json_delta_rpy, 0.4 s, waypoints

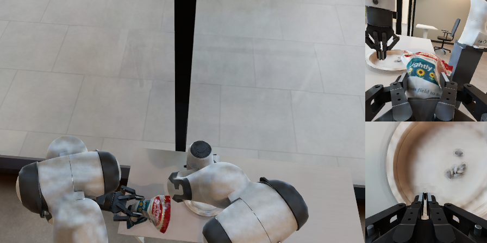R 469 -2 49, 2 -1 -100, -99 -14 -2, 5. L 324 213 106, -7 -98 -19, -99 4 15, 52. Camera 80 54 1240, 49 1 -87, 6 -100 2

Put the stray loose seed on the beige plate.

{"right": {"position": {"x": -17.5, "y": -15.9, "z": -18.2}, "rotation": {"roll": 1.1, "pitch": 0.3, "yaw": 2.8}, "grip": 0.00}, "left": {"position": {"x": 0.2, "y": 0.1, "z": 0.0}, "rotation": {"roll": 0.0, "pitch": -0.1, "yaw": -0.1}, "grip": 0.15}}
